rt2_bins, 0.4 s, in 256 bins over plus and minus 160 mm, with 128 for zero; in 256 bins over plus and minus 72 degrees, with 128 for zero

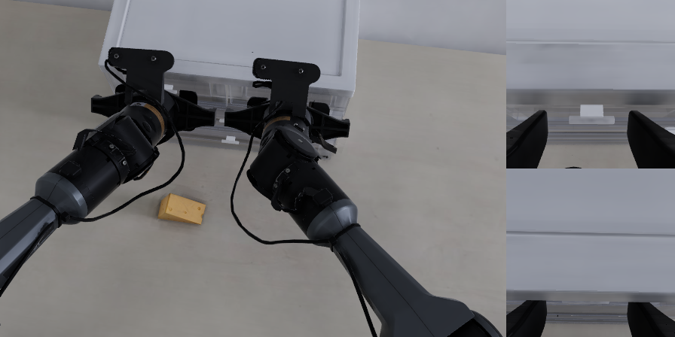R 475 -12 169, 69 1 -72, 2 -100 1, 58. L 465 165 175, 68 3 -73, 2 -100 -1, 57. Camera 99 -13 882, 36 5 -93, 14 -99 0

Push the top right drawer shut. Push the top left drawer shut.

0 128 128 128 128 128 128 104 127 129 127 128 129 128 106
